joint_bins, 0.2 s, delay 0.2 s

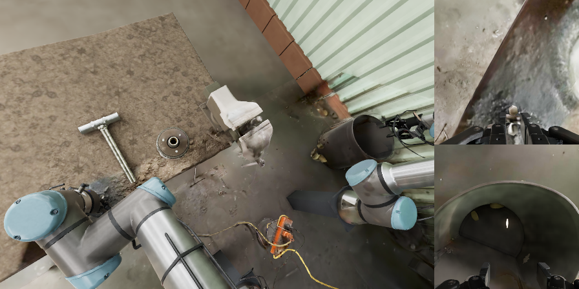R joints 4 -74 123 -140 -90 -7, 166 -773 401, 0 0 -100, 98 19 0, 60. L joints 99 -62 98 -127 -90 69, 587 539 433, 0 0 -100, 87 50 0, 21. Camera 525 341 1128, 4 -32 -95, -51 -82 26

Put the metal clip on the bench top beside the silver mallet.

128 128 128 128 128 128 176 128 128 128 128 128 128 118
